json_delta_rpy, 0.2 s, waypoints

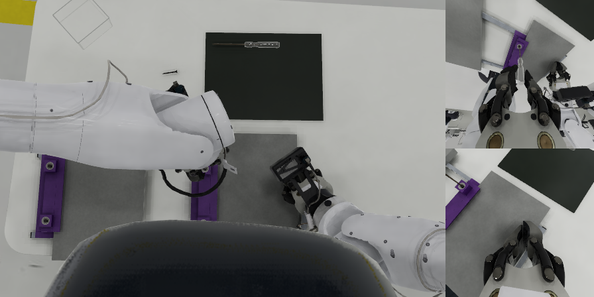R 336 -117 43, 57 48 -66, 65 -76 1, 0. L 316 47 173, -1 -3 -100, 49 -87 2, 12. Camera 183 0 1062, 18 2 -98, 10 -100 0

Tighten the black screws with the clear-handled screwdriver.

{"right": {"position": {"x": -2.7, "y": -1.1, "z": -2.9}, "rotation": {"roll": -0.1, "pitch": 0.6, "yaw": 0.0}}, "left": {"position": {"x": 2.3, "y": 8.4, "z": -2.0}, "rotation": {"roll": 1.4, "pitch": -0.3, "yaw": -16.7}, "grip": 0.04}}
